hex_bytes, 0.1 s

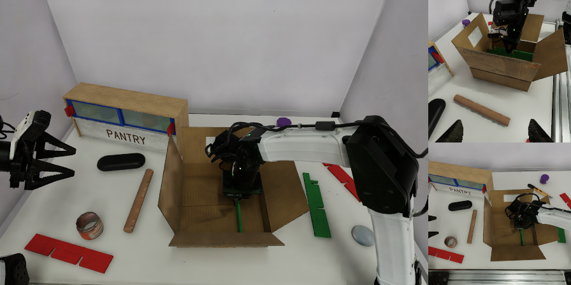R 80 626 460, -4 98 17, -100 -4 -1, 5. L -294 402 380, 86 42 29, 32 1 -95, 63. Camera 678, 1 67 74, 100 -2 0

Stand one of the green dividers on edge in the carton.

80A7FB81B800800800FFF800800800800800800520
